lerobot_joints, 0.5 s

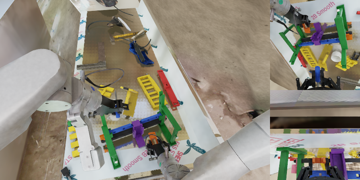R joints 115 18 -129 -126 -38 33 67, 421 -56 41, 77 2 -64, -3 100 -1, 28. L joints -142 41 117 -97 -14 -41 -57, 437 82 266, 34 -39 -86, 15 92 -36, 11. Camera 121 71 694, 68 -10 -73, -15 -99 0
{"right_j1.pos": 114.7, "right_j2.pos": 17.7, "right_j3.pos": -129.5, "right_j4.pos": -125.7, "right_j5.pos": -38.2, "right_j6.pos": 33.4, "right_j7.pos": 66.8, "right_grip.pos": 41, "left_j1.pos": -141.7, "left_j2.pos": 40.8, "left_j3.pos": 116.7, "left_j4.pos": -96.8, "left_j5.pos": -13.6, "left_j6.pos": -40.7, "left_j7.pos": -56.6, "left_grip.pos": 16}

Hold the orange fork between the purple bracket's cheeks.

{"right_j1.pos": 116.2, "right_j2.pos": 14.3, "right_j3.pos": -125.2, "right_j4.pos": -124.6, "right_j5.pos": -33.1, "right_j6.pos": 32.0, "right_j7.pos": 72.5, "right_grip.pos": 0, "left_j1.pos": -141.4, "left_j2.pos": 39.6, "left_j3.pos": 116.7, "left_j4.pos": -98.1, "left_j5.pos": -10.8, "left_j6.pos": -41.9, "left_j7.pos": -56.7, "left_grip.pos": 0}
